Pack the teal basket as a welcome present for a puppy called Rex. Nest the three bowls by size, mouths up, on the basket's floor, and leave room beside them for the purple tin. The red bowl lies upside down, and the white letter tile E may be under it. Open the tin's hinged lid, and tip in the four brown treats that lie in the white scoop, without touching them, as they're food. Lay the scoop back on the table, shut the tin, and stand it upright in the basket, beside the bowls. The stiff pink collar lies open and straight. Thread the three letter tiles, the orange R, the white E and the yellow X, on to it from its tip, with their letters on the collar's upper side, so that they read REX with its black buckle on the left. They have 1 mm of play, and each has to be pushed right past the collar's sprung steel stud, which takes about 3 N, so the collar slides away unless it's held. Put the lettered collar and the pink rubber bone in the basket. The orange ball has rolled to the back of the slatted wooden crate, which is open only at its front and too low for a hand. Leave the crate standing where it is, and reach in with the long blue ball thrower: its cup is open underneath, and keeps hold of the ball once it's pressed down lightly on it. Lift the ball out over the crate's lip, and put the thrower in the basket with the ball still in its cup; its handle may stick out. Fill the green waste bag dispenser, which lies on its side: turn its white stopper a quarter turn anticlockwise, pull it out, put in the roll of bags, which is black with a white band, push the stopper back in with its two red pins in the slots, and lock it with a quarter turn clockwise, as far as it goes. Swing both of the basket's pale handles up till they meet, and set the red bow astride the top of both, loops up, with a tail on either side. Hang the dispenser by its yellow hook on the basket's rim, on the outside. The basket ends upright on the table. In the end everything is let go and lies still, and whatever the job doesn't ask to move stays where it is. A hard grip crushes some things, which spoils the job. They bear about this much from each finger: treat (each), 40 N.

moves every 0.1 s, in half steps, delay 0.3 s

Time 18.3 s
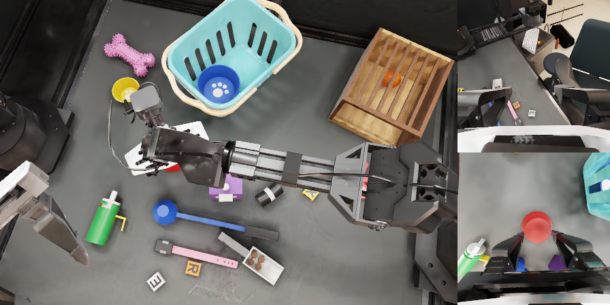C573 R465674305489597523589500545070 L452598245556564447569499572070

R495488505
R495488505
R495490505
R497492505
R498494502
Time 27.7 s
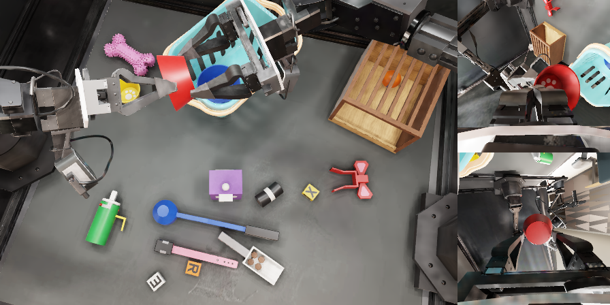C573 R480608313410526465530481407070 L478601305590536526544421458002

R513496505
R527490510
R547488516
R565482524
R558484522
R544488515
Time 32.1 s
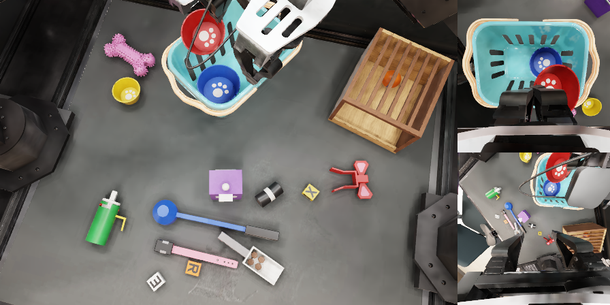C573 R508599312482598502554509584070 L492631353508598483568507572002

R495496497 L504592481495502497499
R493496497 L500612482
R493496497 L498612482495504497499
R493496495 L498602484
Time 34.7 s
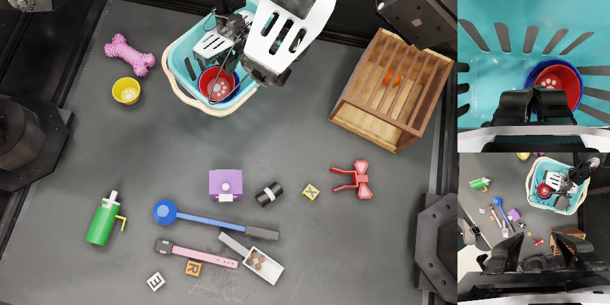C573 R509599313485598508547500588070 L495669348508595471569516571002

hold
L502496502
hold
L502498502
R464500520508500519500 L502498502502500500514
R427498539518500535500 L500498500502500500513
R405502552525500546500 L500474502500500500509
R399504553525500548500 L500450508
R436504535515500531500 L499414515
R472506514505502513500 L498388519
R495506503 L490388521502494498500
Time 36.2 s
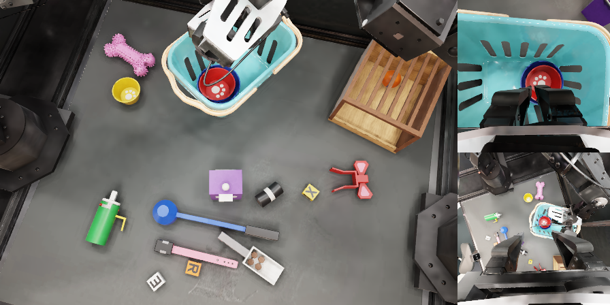C573 R490598322455586524547500588070 L493648349508596471568516571013

L351472540492432502500
L350492517490432502500
L352506500490432502500
L354528481489430505500
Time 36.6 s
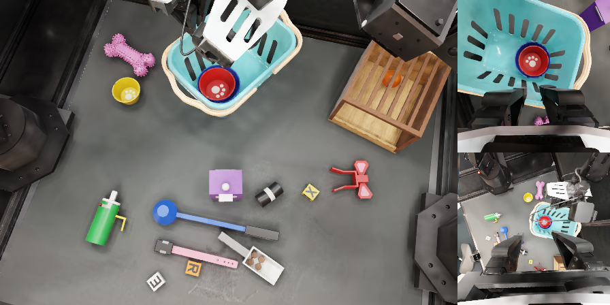C573 R490598322455586523547501588070 L473637356517595474541517590027

L356544469488428503500
L377568464488436503500
L398584467490446502500
L435608476491464504500
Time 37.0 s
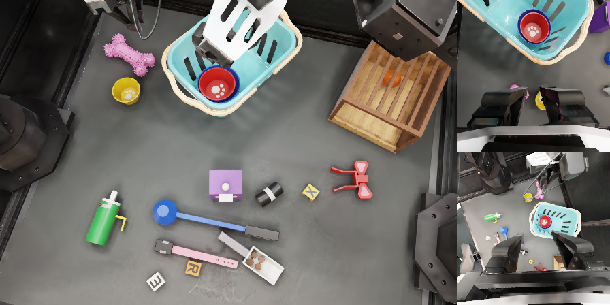C573 R490598322455586523547501588070 L447638353527594479501522598027

L462624486493478504500
L482610494493490504500
L489594496493494504500
L491560498493494506500
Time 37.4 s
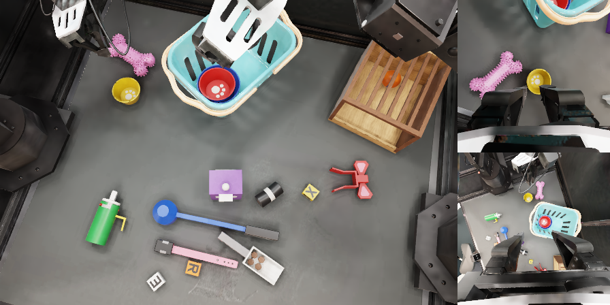C573 R490598322455586523547501588070 L434652349533593484479524595027

L491536498493496506500
L491524496493496506500
L491522496493496504500
L490520494493498504500
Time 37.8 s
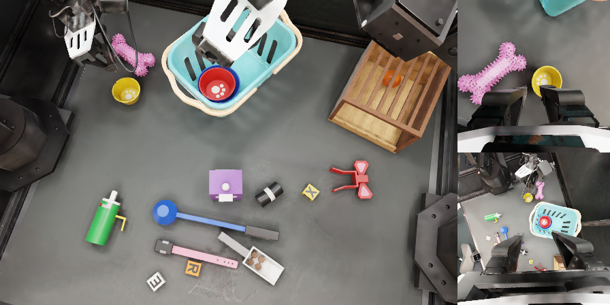C573 R490598322455586523547501588070 L434661349533593484477524594027

L490520494493498506500
L493514497
L494510499
L498506498
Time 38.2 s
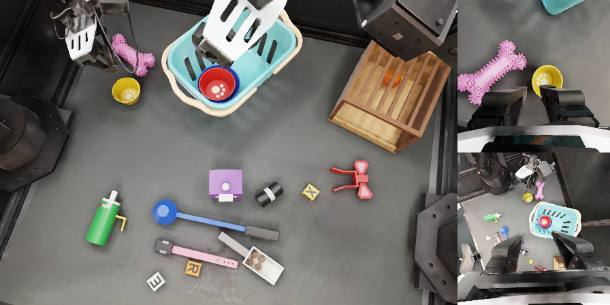C573 R490598322455586523547501588070 L433663348532593483477525594027

hold
hold
hold
hold
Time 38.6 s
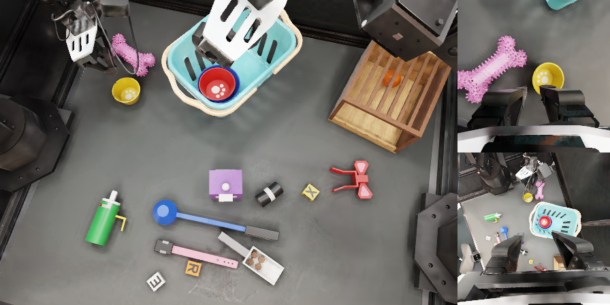C573 R490598322455586523547501588070 L433664348531593482476526593027

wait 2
L511526495502504500500
L522554489502508500500
L522550487502508498500
L516534488
L511524493
L509522494
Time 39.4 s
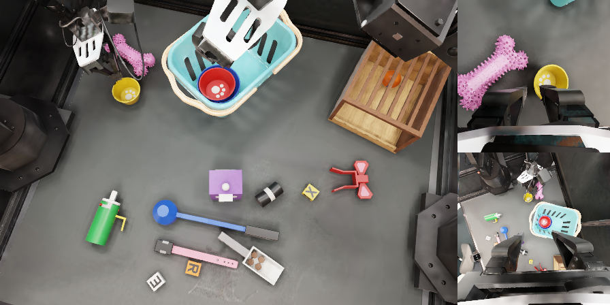C573 R490598322455586523547501588070 L435671347531593482478526594027

L506514492
L503506493
L501500496
L503500495
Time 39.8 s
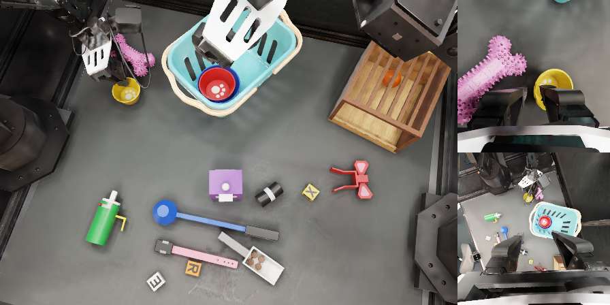C573 R490599322456586523547501588070 L436674347531593482478526594027

L503500495
L501500496
hold
hold
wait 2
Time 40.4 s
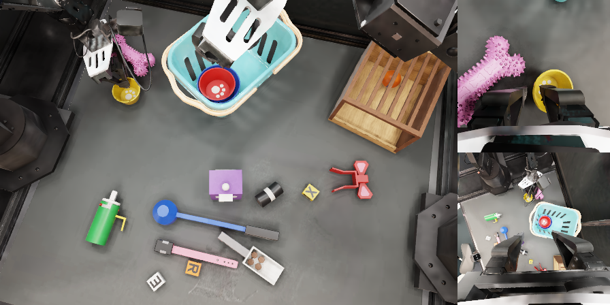C573 R490599322456586523547501588070 L437675346531593482478526594027

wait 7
L500500502500500500472
L500500502500500500472
L502498502500500500485
hold
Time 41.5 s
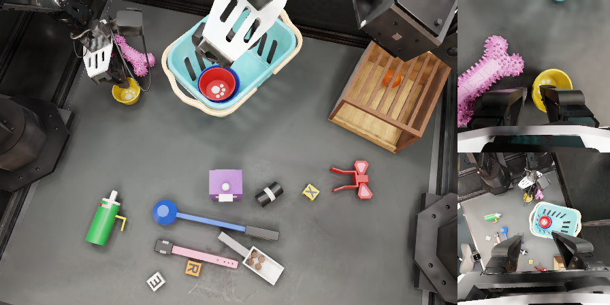C573 R490599322456586523547501588070 L437675346531593481479526594015

hold
hold
hold
hold
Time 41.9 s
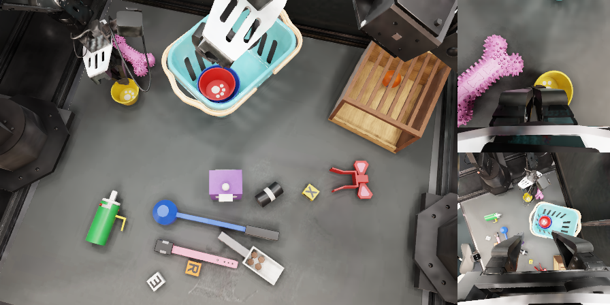C573 R490599322456586523547501588070 L437674346531593481479526594003

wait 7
L498470500
L500438498
L500392502
L500366502
L511372504502508500498
L522388507502514500498
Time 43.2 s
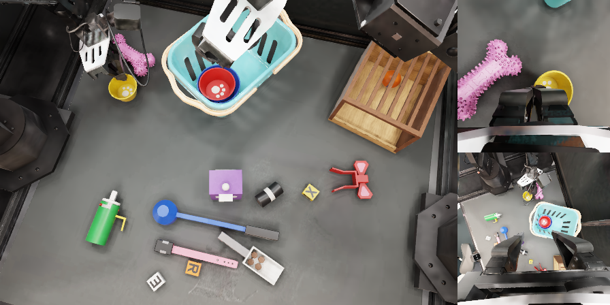C573 R490599322456586523547501588070 L437665346531593481478527594003

L564406520502536500498
L600414533502552500498
L630438530502566500498
L641460526502570500498
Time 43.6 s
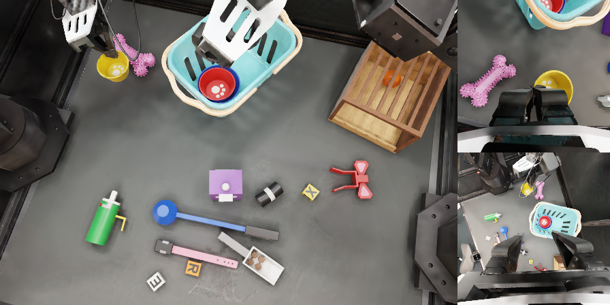C573 R490599322456586523547501588070 L441645348529593479486526596003

L646482510500570500498
L646494500500570500498
L631512483500564500498
L617526472502558498498
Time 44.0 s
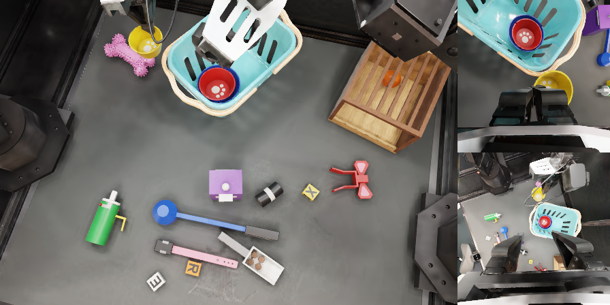C573 R490599322456586523547501588070 L465636353518593469526526593003

L592544471502548498498
L574554475500538498498
L548568487500524498498
L529578493502516498498
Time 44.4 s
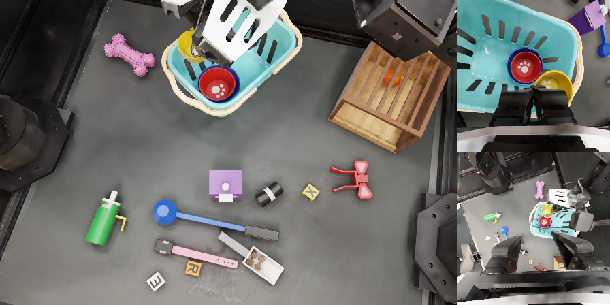C573 R490599322456586523547501588070 L487642349504593465558526577003

L516584500501508496498
L506588501
L500572500
L498550498
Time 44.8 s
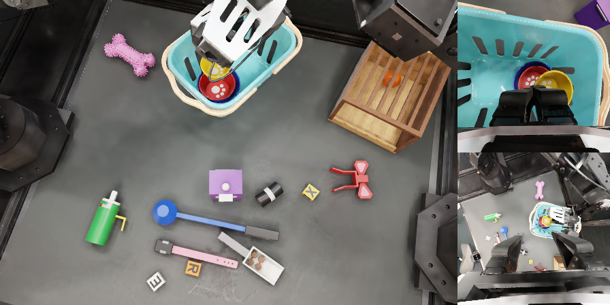C573 R490599322456586523547501588070 L494656347500593464566526570003

L498528498
L498518500
L498514498
L498512500
